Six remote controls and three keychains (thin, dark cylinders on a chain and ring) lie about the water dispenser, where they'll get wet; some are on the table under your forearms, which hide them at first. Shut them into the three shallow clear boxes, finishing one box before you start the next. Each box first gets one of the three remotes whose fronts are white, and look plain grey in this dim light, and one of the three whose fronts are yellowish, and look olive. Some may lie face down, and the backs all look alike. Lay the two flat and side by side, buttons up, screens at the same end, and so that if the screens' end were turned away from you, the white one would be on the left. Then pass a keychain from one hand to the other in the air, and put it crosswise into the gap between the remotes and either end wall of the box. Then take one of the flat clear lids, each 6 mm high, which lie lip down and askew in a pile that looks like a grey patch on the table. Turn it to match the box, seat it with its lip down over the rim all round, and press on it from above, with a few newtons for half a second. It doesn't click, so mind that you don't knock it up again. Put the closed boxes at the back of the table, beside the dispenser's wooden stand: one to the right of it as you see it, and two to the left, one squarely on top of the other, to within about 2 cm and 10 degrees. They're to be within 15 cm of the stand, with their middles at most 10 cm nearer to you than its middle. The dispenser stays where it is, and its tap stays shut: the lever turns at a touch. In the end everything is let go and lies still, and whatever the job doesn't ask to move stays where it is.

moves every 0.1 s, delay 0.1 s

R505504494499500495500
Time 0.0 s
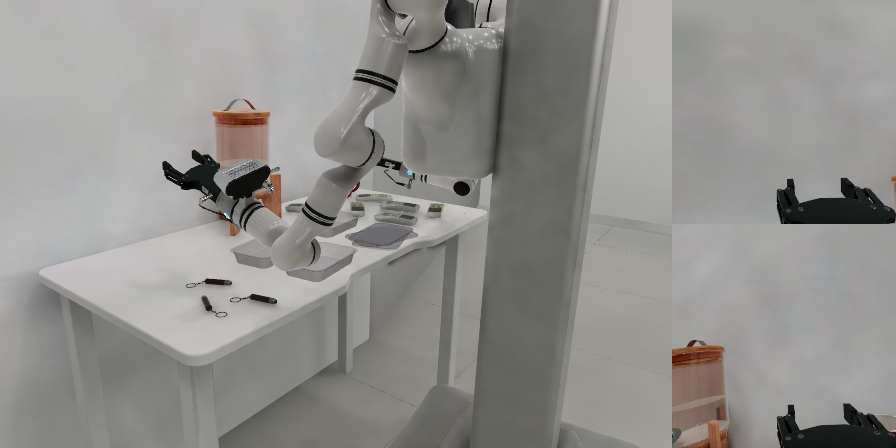C516 R515562646411486543541516590063e600527584 L421542507425462555564480574062e508528459

R509507488497500490500
R521512481495500482500e574487461
R526515478493500476500
R530516475491500470500
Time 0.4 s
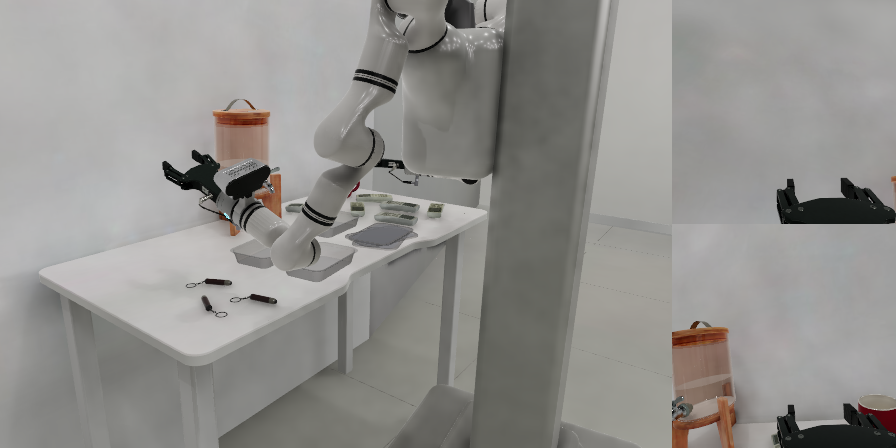C516 R520567638410511542543514589063e620521577 L421542507425462555564480574062e508528459

R531517473489500466500
R530516473487499463500
R527514475487497463500
R523511478487496463500
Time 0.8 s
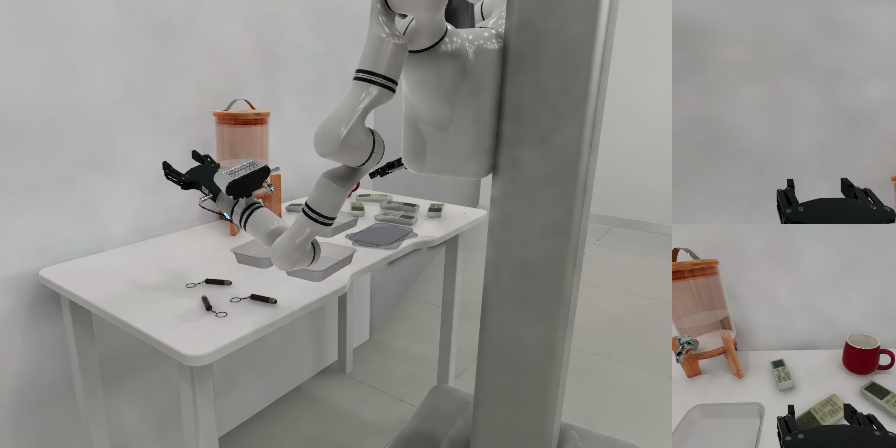C516 R531576626429561534549509587063e634504587 L421542507425462555564480574062e508528459

R520509480486496463500
R516506482486495464500
R513504486487496466500
R509502491489497472500
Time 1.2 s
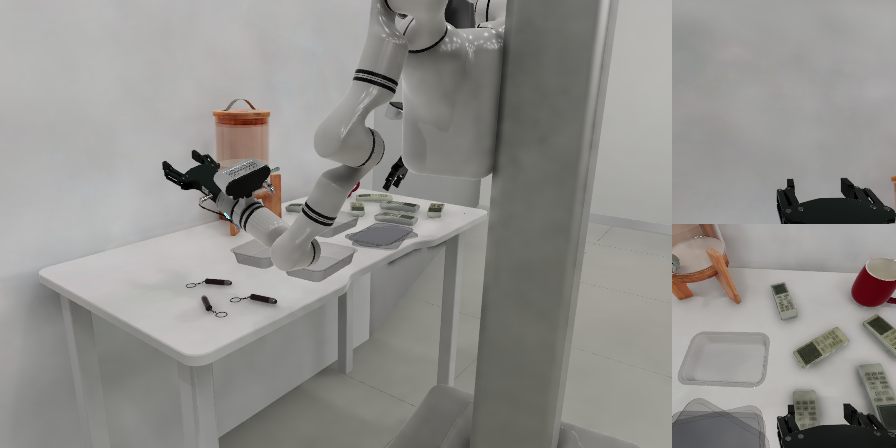C516 R541581617471595512549504587063e616489617 L421542507425462555564480574062e508528459

R506502491491498476500
R505503493493499482500
R501502492494499488500
R501502496497500494500
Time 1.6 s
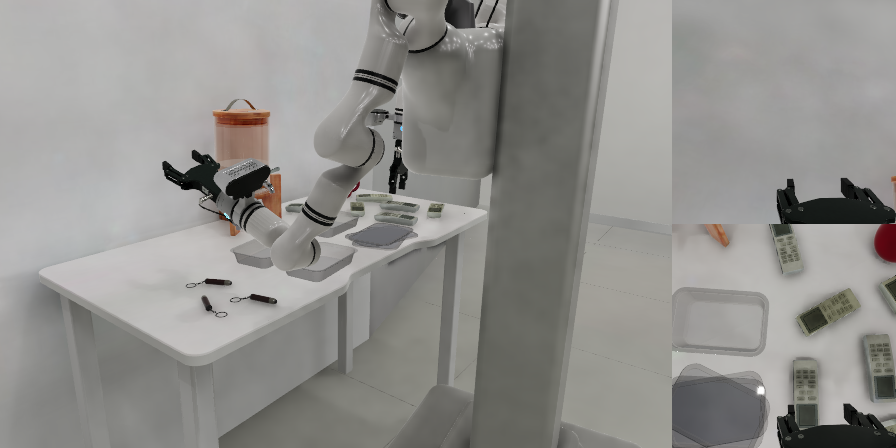C516 R544582614499600501548500588063e596485625 L421542507425462555564480574062e508528459

R499501498
hold
hold
R500512499 L505506497497500496463
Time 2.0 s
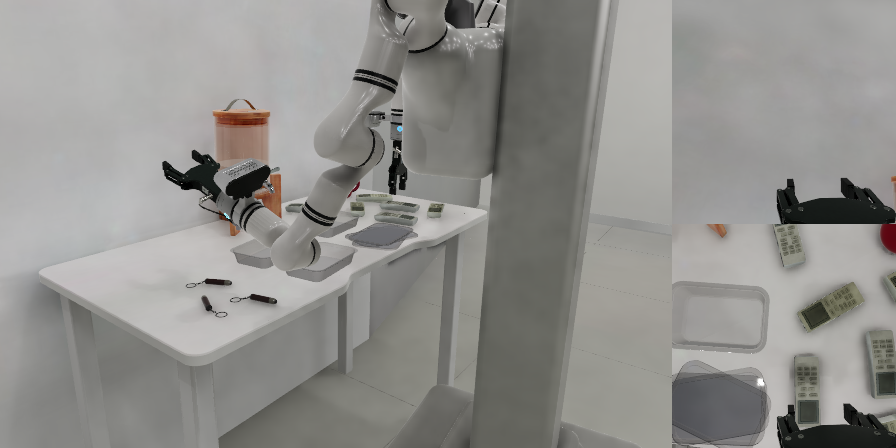C516 R543582614499600501548500588063e593486625 L421542507425462555564480574062e511527455

R499524499 L510512493493500491463
R499534499499500499500 L518523482487499484476
R499539498 L523530478483499480494
R499531498 L531538472479499474500
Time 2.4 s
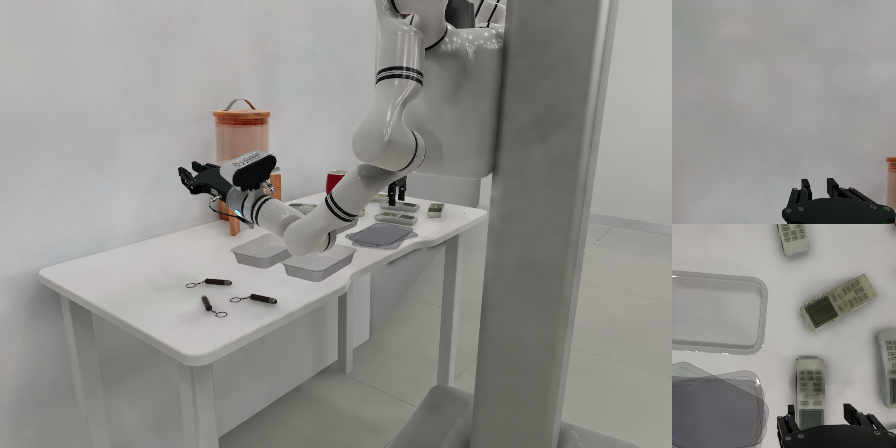C516 R543595614500600501547499588063e592492623 L428549505421487559561478577026e527523440

R500522497 L536543470476499470500
R500516499 L539545468474499468500
R501514499 L540546468474499468500
R500508500500500500468 L541545469474500468500
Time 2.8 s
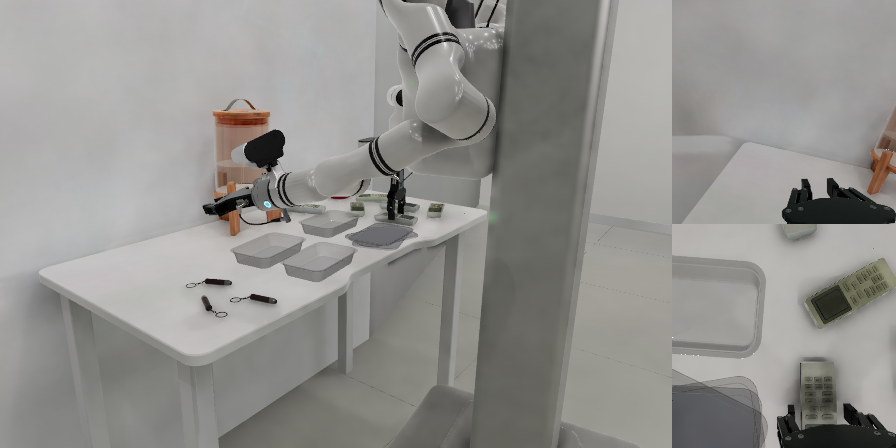C516 R543602613500600500548500588057e591497621 L445570492430550551549482585026e539510422

R500503500500500500468 L541544470474500468500
R500501500500500500479 L539541472474500469500e464501493
R500500500500500500488 L538539475475501470500e447511502
R500500500500500500488 L532532480479501474500
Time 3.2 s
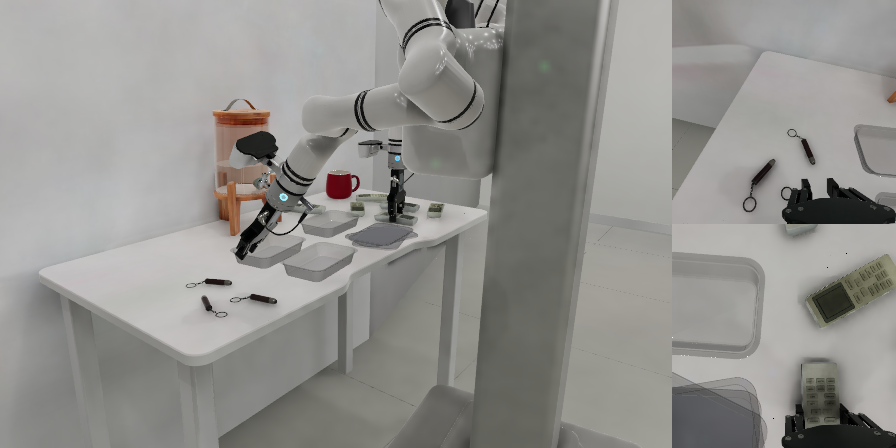C516 R543603613501600500548500588043e591497621 L461587481459587527543492590026e530507419

R500501500500500500488 L525526483482501478500
L518520488487501484500
L513514492491501489500
L506507495495501494500
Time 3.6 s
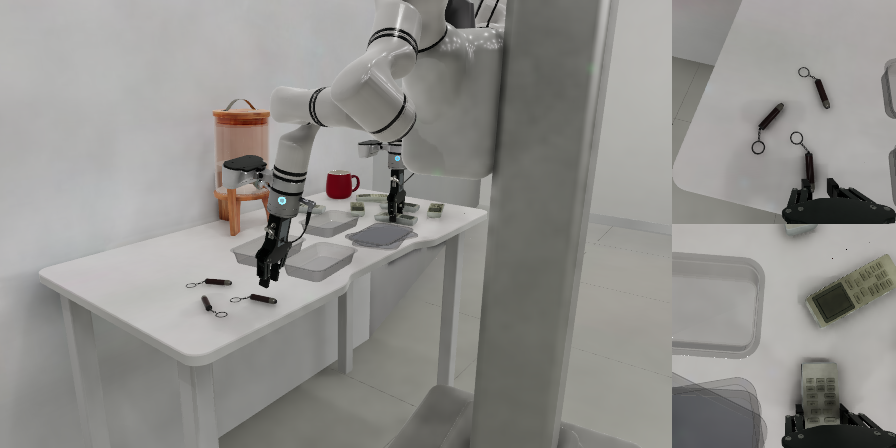C516 R543603613501600500548500588043e591497621 L469596475483598508542500591026e514510423

L501502500
hold
hold
hold
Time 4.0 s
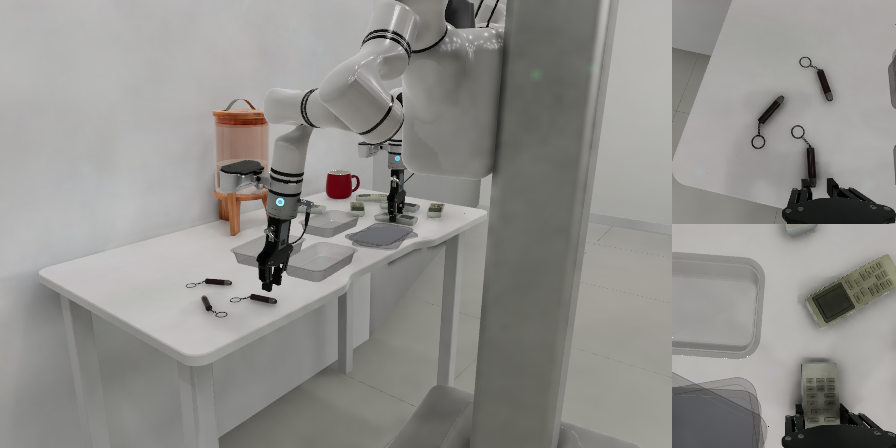C516 R543603613501600500548500588043e591497621 L470596475484598507543500590026e511511424

L500503499
L500506500500499500500
L500506501
L500507502
L500507502
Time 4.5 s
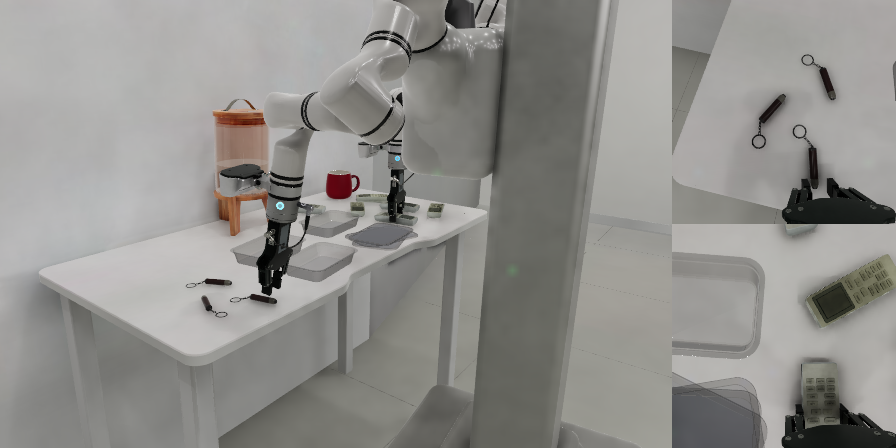C516 R543603613501600500548500588043e591497621 L469599475484598507542500591026e511512425

L500506502
L500506502
L499507502
L500506502
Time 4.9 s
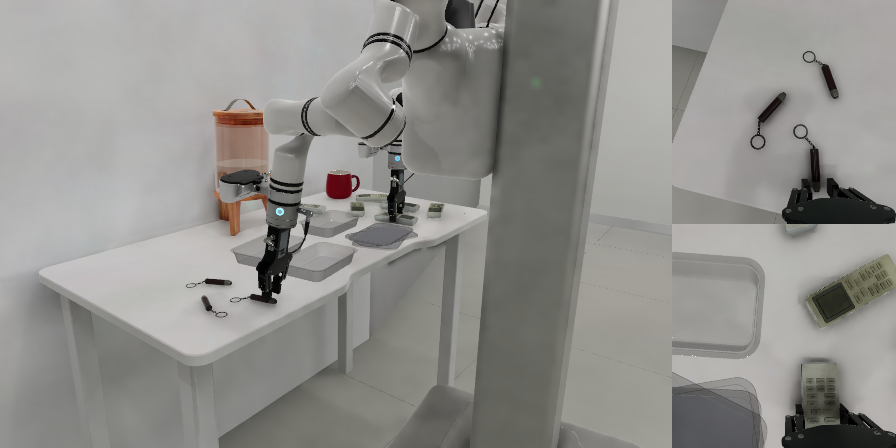C516 R543603613501600500548500588043e591497621 L469601475484599507542500591026e512512425

L499506502
L499507502501499500500
L499506502
L500505502
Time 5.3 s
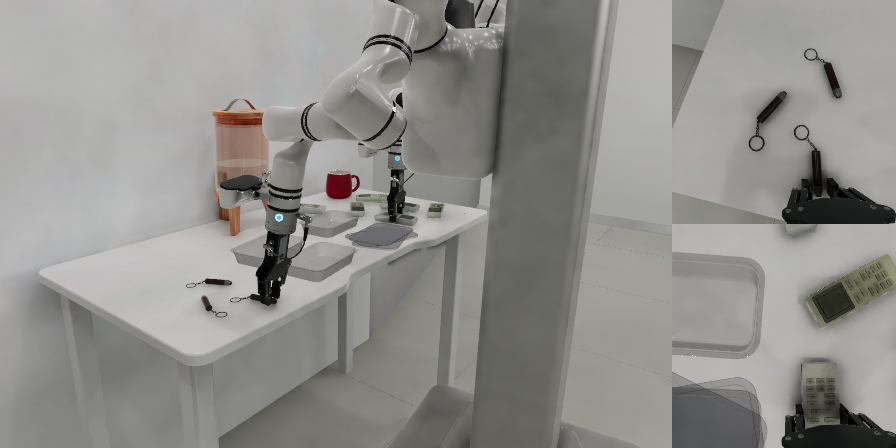C516 R543603613501600500548500588043e591497621 L469604475484598508541500591026e512513426

L500504501
L500504501
L500504501
L500500500
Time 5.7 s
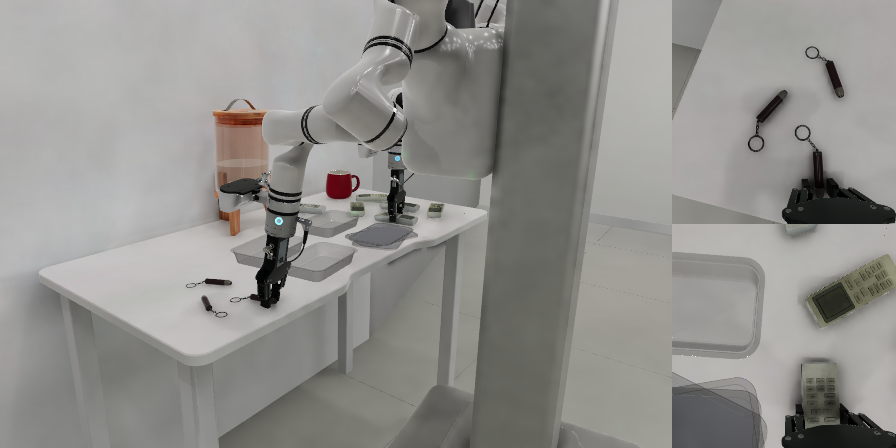C516 R543603613501600500548500588043e591497621 L469605475484598507541500591025e512514426

hold
L500499500
hold
hold
hold
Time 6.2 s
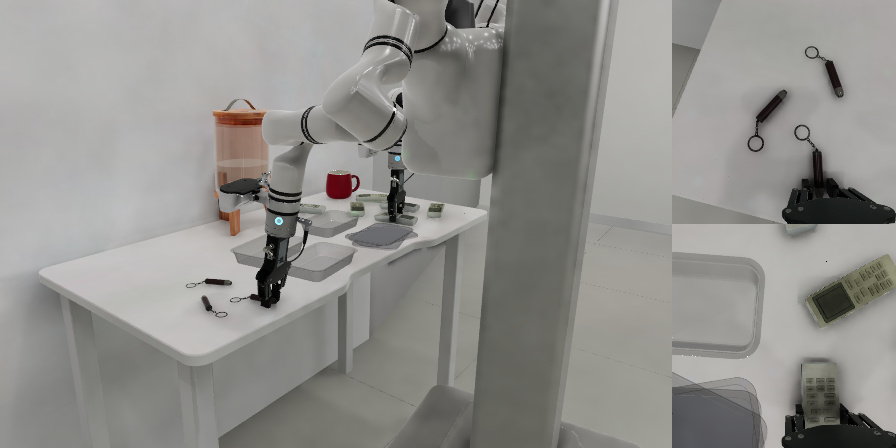C516 R543603613501600500548500588043e591497621 L469605475484598508541499591025e512514426

R500489500 L500500500500500500475
R500478500 L500500500500500500475
R493461500501495501490 L500500500500500500488
R487451499503490502490 L500500500500500500490
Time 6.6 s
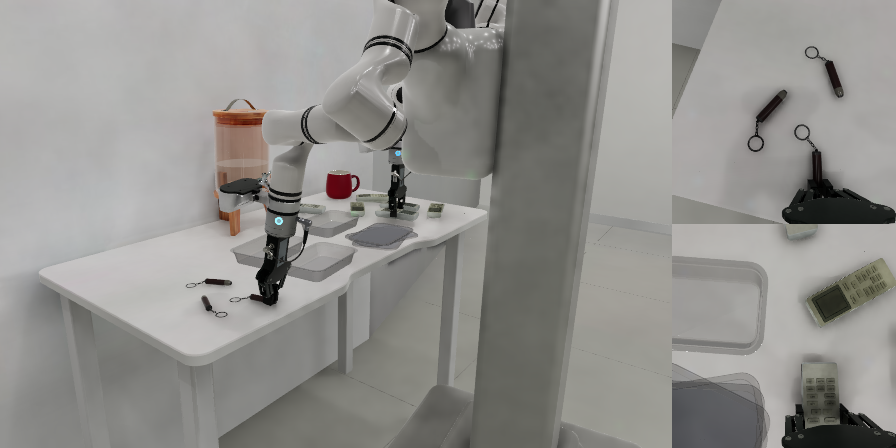C516 R543595612501600500545500589043e590493622 L469605475484598508541499591011e512513426

R471458495505479504490 L500500500500500500490
R461470491507470505490 L500500500500500500490
R452480486508465506490
R450487483509462505490
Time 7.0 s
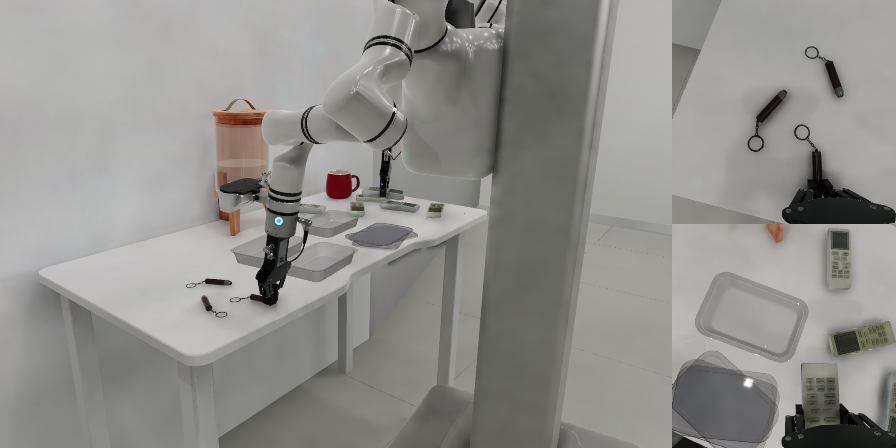C516 R529582609493599508508493599043e581487624 L469605475484598508541499591011e512513426

R448495482510462504490
R447501482510462504490
R448509481511462504490
R449514482511464503490
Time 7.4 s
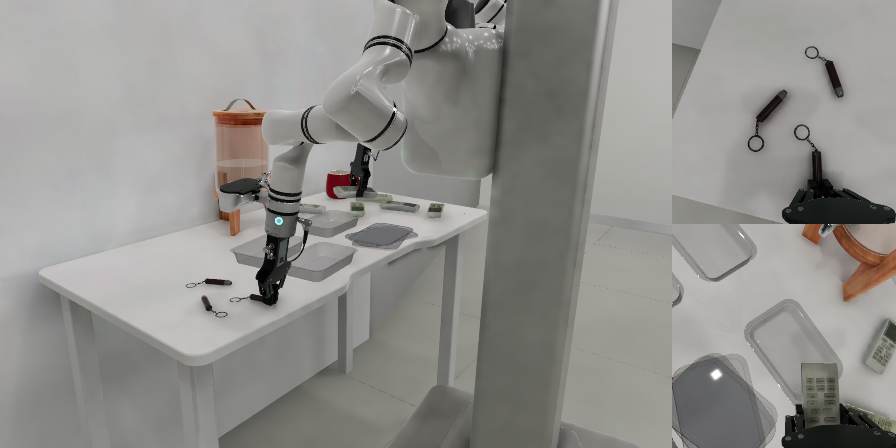C516 R508582603481597516453477585043e566488619 L469605475484598508541499591011e512513426

R456516483510469502490
R461515485509474502490
R473513488507481501490
R479509491505486502490
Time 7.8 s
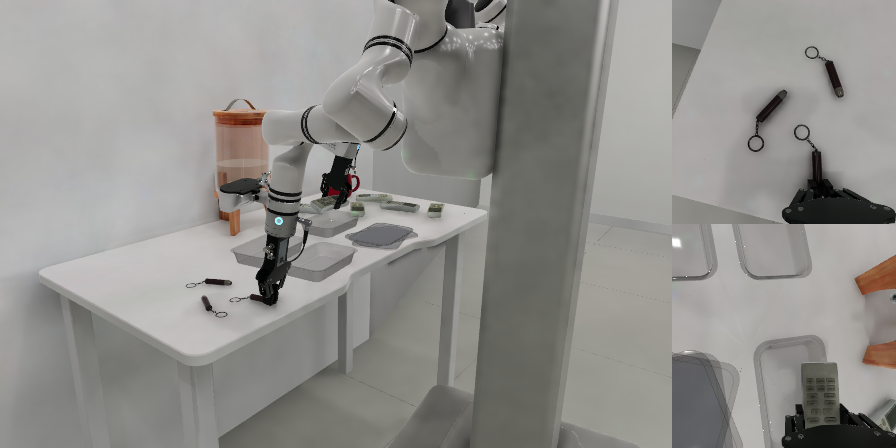C516 R493589597472594520425466557043e556491613 L469605475484598508541499591011e512513426

R489504496502493501490
R496501498
hold
hold
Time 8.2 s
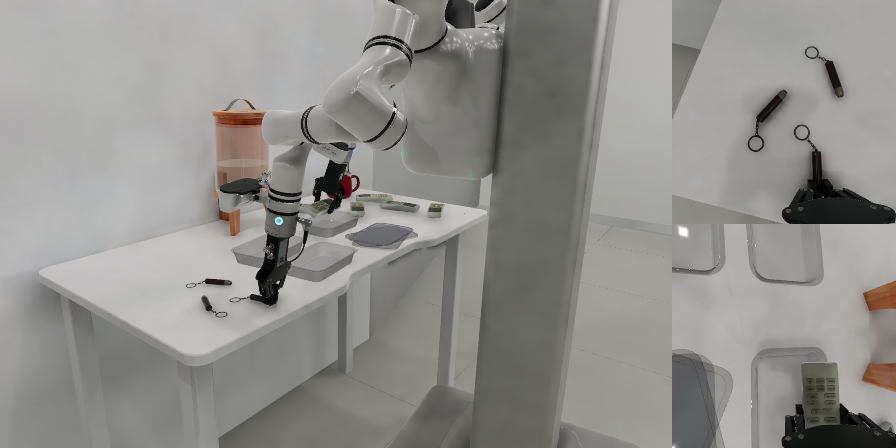C516 R490590596471594520422465552043e554492610 L469605475484598508541499591011e512513426

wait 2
R499506500 L500491500
R499514500 L500482500
R502519500 L500471499
R502519500 L501464499
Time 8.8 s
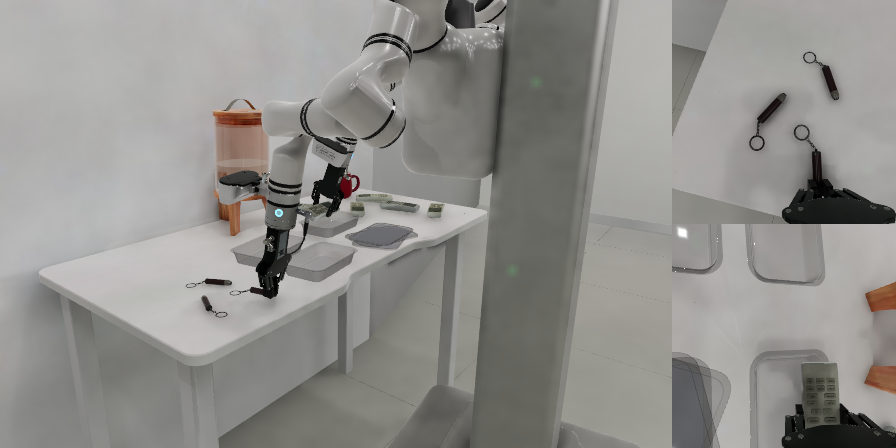C516 R490594596470593519422464552043e553494609 L469598475485599508541499591011e511512425

R501515500 L500468499
R501511500 L500475499
R502510500 L500487499
R502510500 L499496500
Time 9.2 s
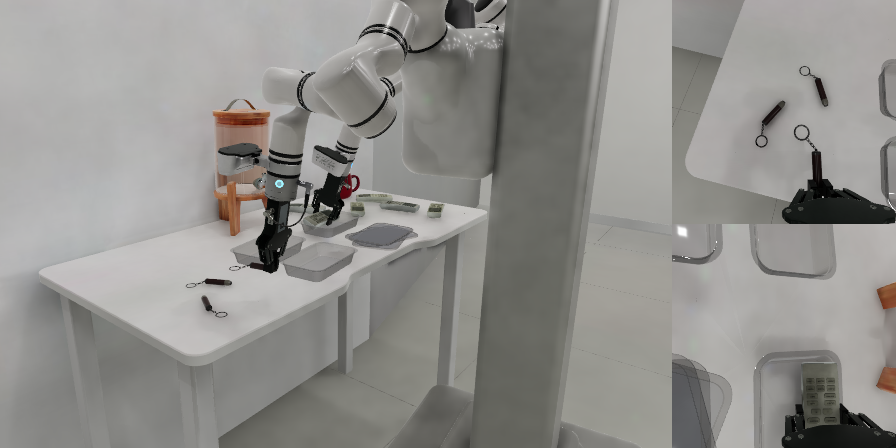C516 R489599596470593519422464552043e554497607 L469587475484598508541499591011e509508423

R502506500501500500514
R501502500501500500506
hold
R502501500
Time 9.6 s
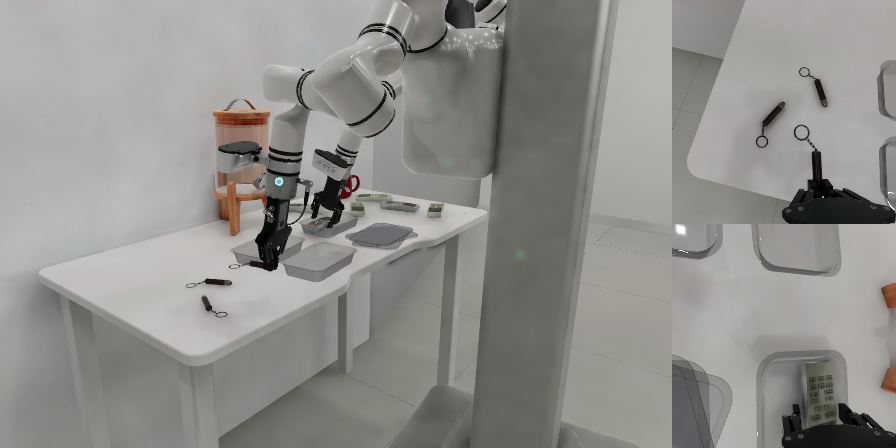C516 R490601596470593520423464552049e554498607 L469587475484598508541499591011e508508422

R502501501
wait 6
R500489500
R500477500
R503463504498505501511
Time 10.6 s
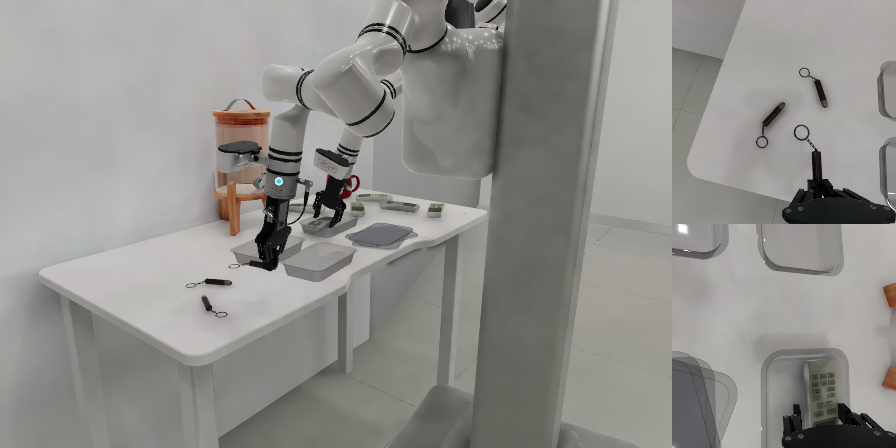C516 R491595596471594520423465553051e555495610 L469587475484598508541499591011e508508422

R509456508497510501511
R522471516495521502508
R534489520493531503500
R545500524492536502500
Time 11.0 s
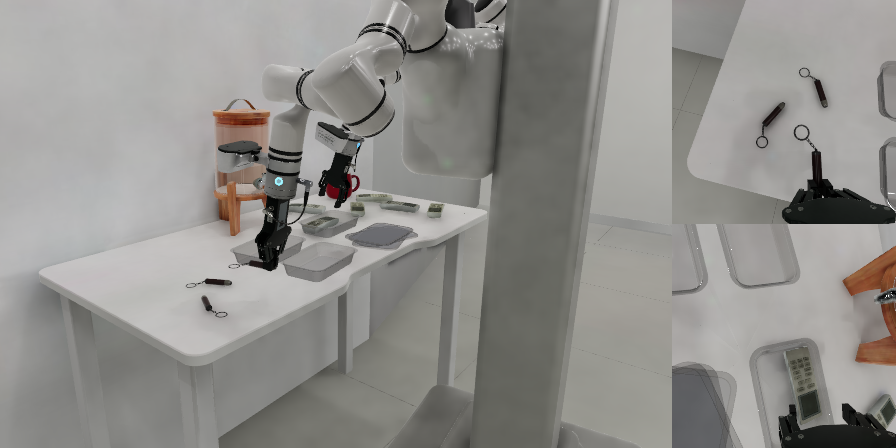C516 R499586600474594521443468576060e561491615 L469587475484598508541499591011e508508422

R545501524491537503500
R547501524491538503500
R548501524491539502500
R548501524492539502500
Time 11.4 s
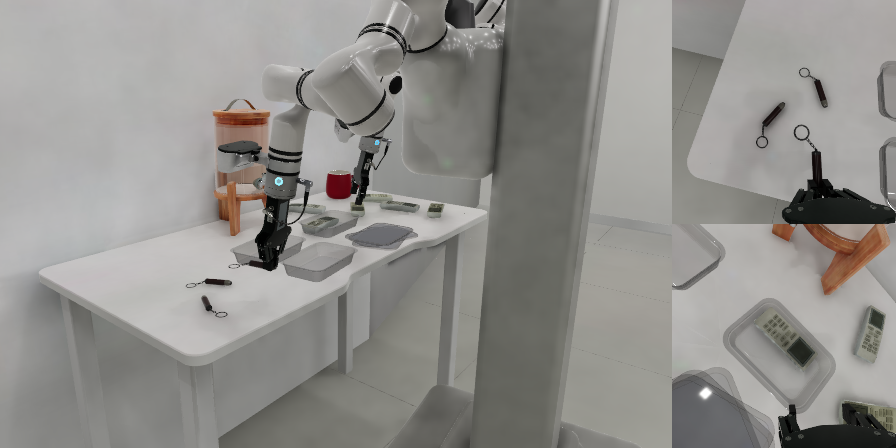C516 R518586609481596520496479598060e577494620 L469587475484598508541499591011e508508422

R549502524492539502500
R549502523493539502500
R549501524493540502500
R549501523494540502500
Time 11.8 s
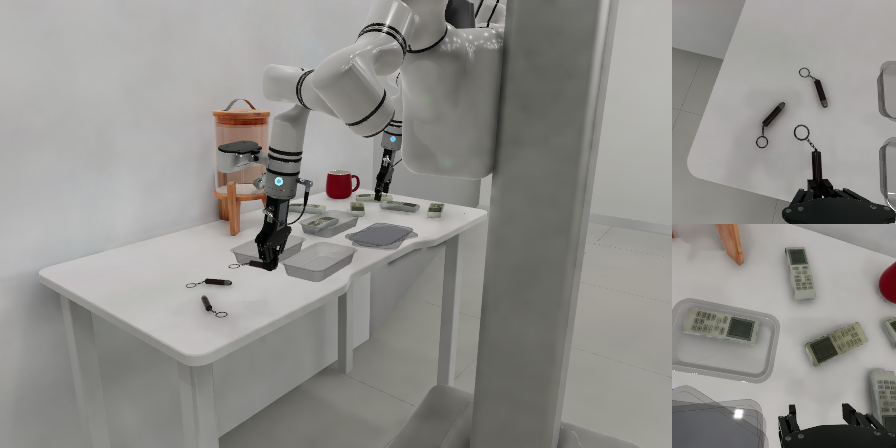C516 R537586618489598518552491585060e595495621 L469587475484598508541499591011e508508422

R549502523494540501500
R549502521494539501500
R549501523495540501500
R548502523496540501500
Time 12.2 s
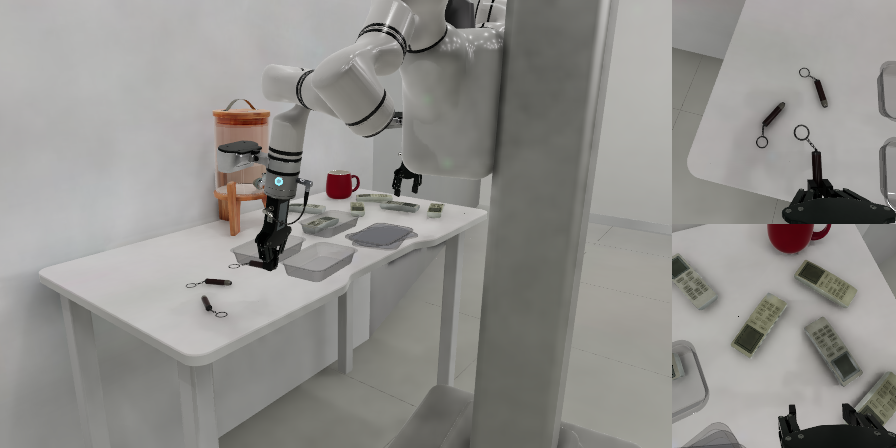C516 R556587627495599514591498541060e611494618 L469587475484598508541499591011e508508422

R547502522496539500500
R541501518496534500500e522489493
R535500517497529500500e518490495
R525500514499521500500
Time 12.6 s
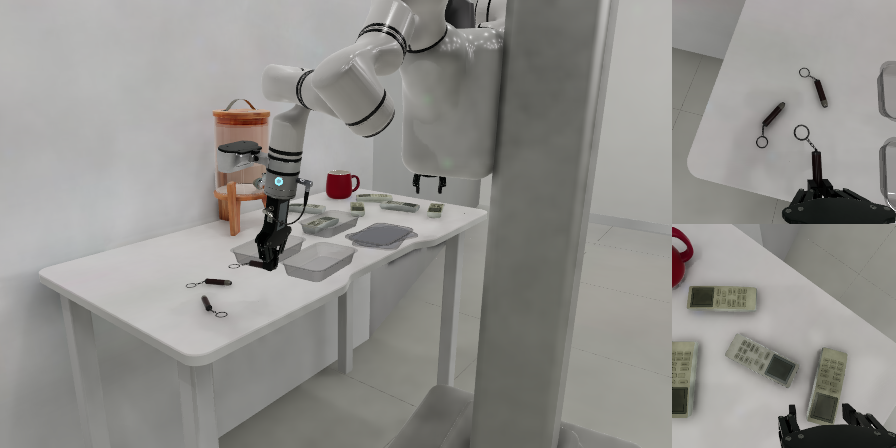C516 R572587635501600509600500492060e620491615 L469587475484598508541499591011e508508422

R519500510499516500500
R508500504499508501500
R503499504
hold
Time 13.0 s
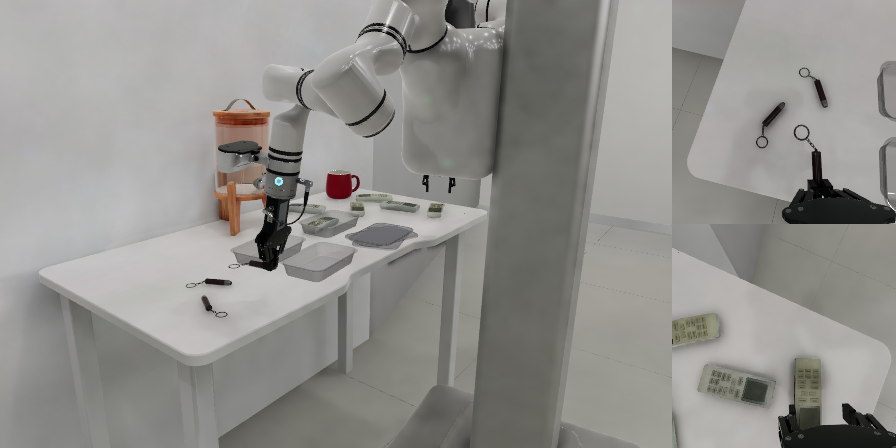C516 R577588637502600508598500478060e623490614 L469587475484598508541499591011e508508422

R499499502
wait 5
R499509500
R499519500500501500500
R498527498500502500500
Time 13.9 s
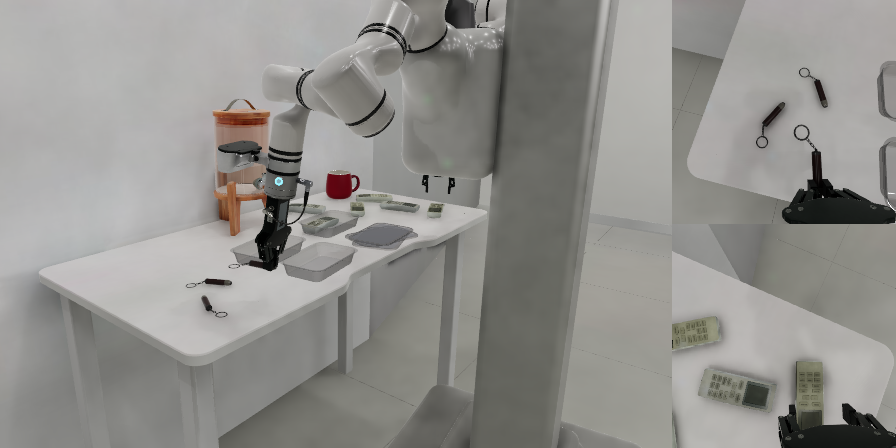C516 R577591638502600509597500477060e623492613 L469587475484598508541499591011e508508422

R497529498
R497523498
R498516498
R498512499
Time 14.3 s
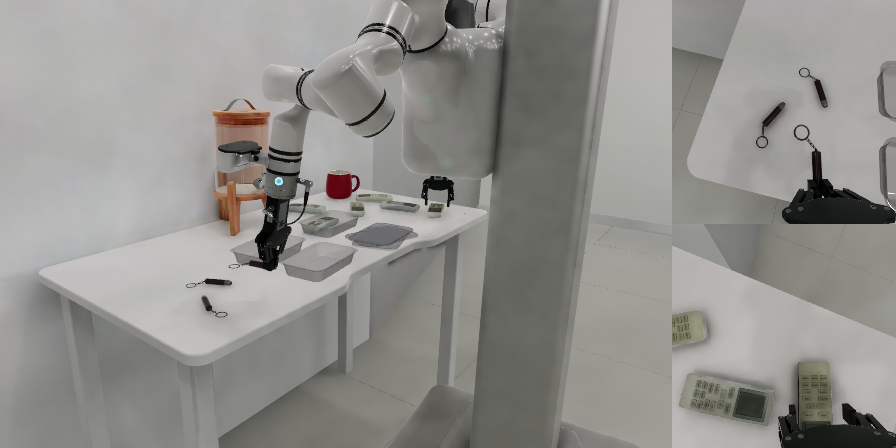C516 R577600638502600509597500475060e621497612 L469587475484598508541499591011e508508422

R499512499
R499508499499500500471
R499503498499500500470
R498501498500500500481
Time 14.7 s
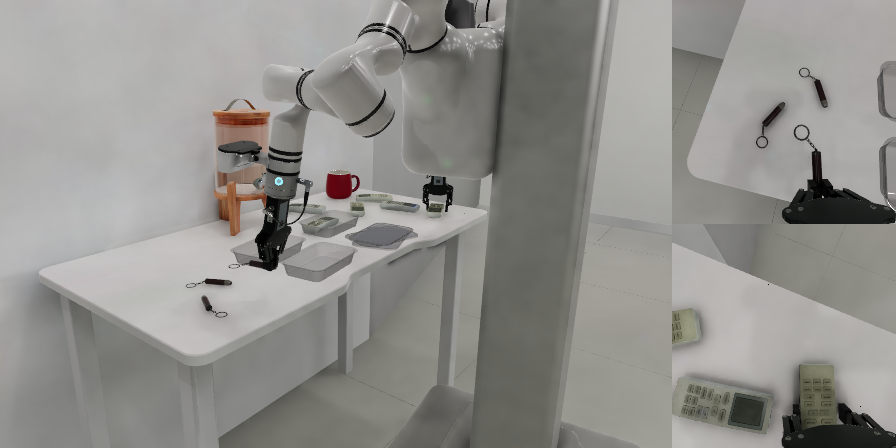C516 R577603638502600509597500475043e620499611 L469587475484598508541499591011e508508422

R498501498500500500488
R498501498500499500488
R498501498500499500488
R499501498
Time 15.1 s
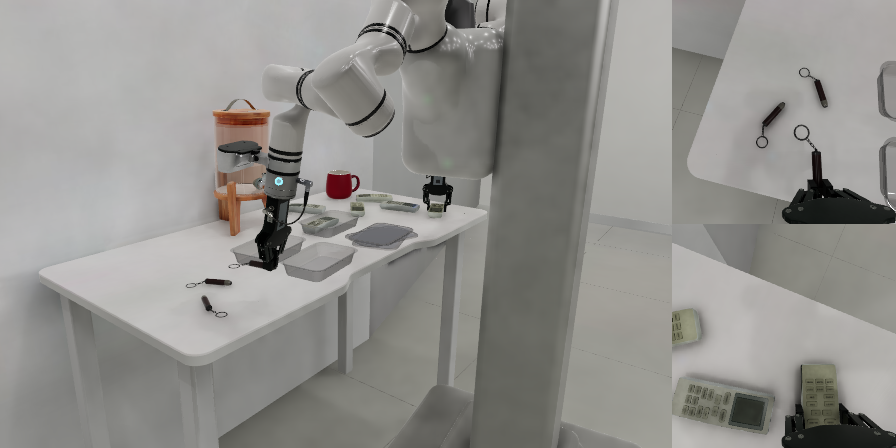C516 R577603639502600509597500475043e620499611 L469587475484598508541499591011e508508422

R499501498
R499501498
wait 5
R499489498
R499478498
R495462499500494500490
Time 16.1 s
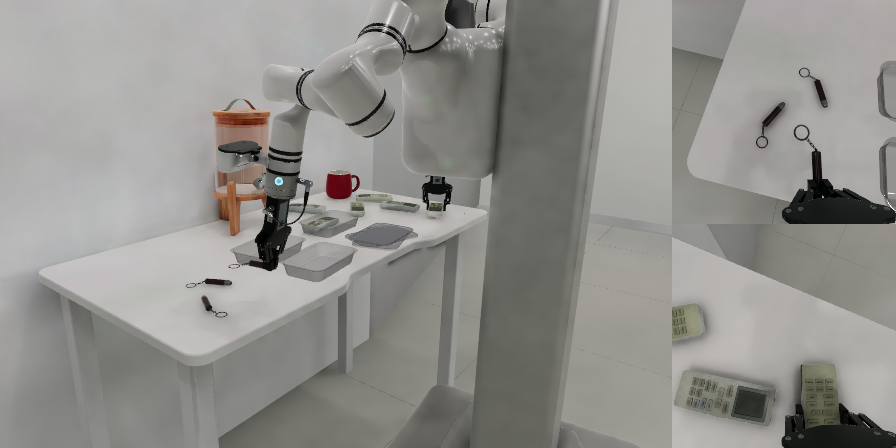C516 R576599637502600508597500476043e620497612 L469587475484598508541499591011e508508422

R490453496500488499490
R477462491500476499490
R468476486499467499490
R462485479498463500490
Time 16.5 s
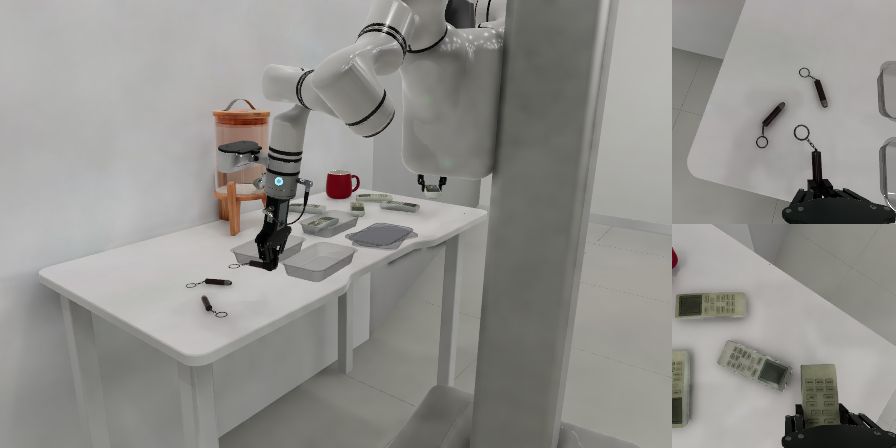C516 R568585632501600506600499508043e617490617 L469587475484598508541499591011e508508422

R460488479499461500490
R458491478499460500490
R456493477499460500490
R455495476499460501490
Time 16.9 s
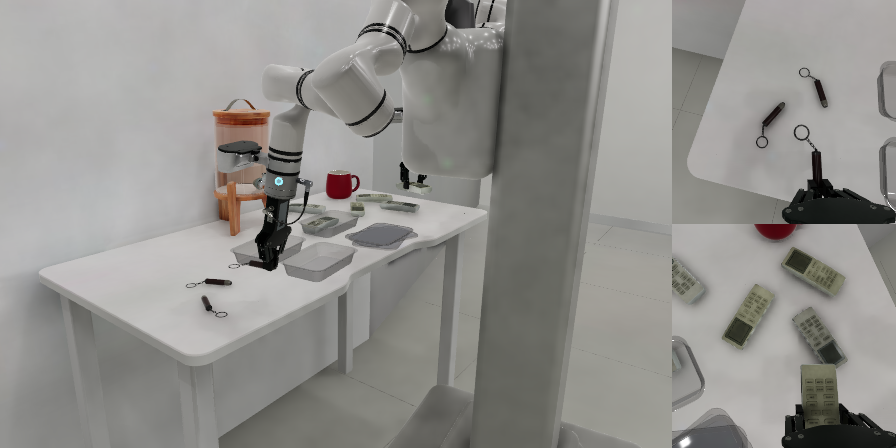C516 R552581622499600504577499563043e605489622 L469587475484598508541499591011e508508422

R456497476499460501490
R456499475499460501490
R456500475499460501490
R456502475499460501490
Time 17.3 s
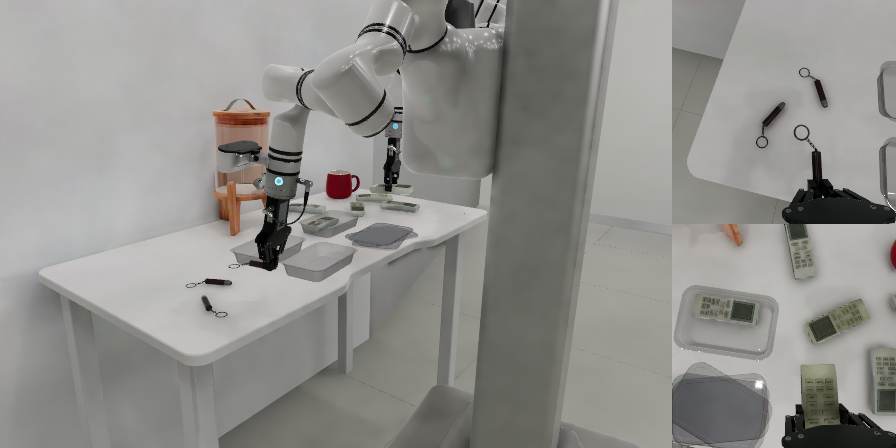C516 R533581611497600500519501598043e586490623 L469587475484598508541499591011e508508422

R455504475499460502490
R455507474499461502490
R456509474499461502490
R457511473499461502490
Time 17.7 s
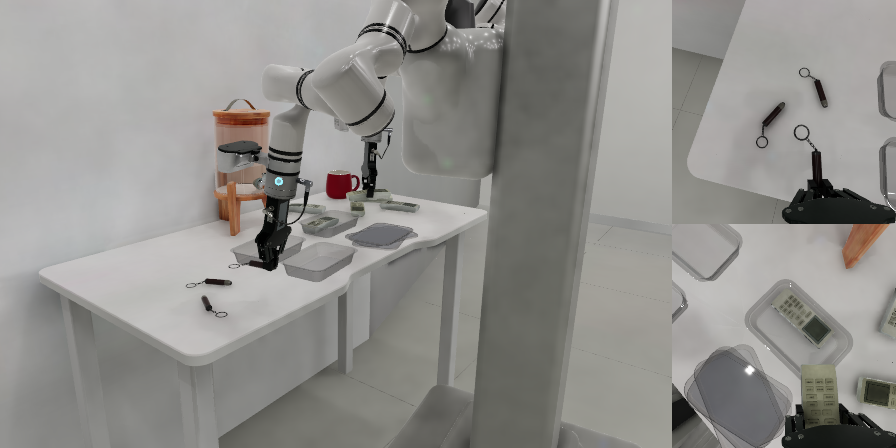C516 R517584602496600497466502594043e571492620 L469587475484598508541499591011e508508422

R458512474499463502490
R464511477499468502490
R469510480499473502490
R478508485500480501490
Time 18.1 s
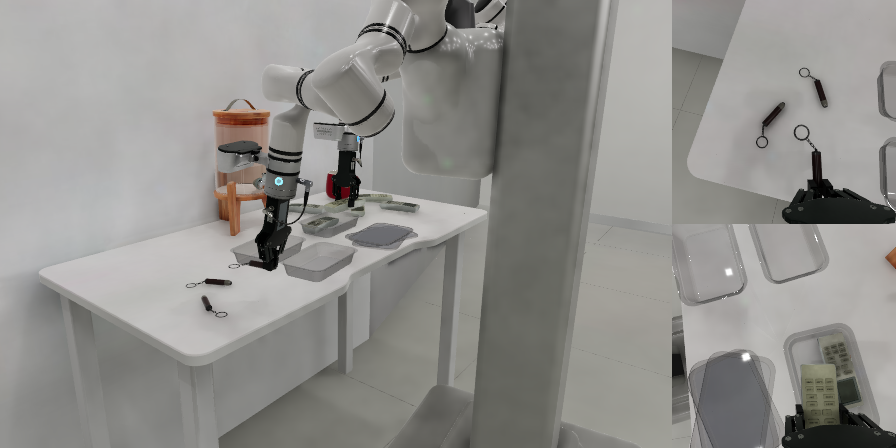C516 R502589593495600493424501565043e558493612 L469587475484598508541499591011e508508422

R483506489500486501490
R491503494500493501490
R497500498
hold
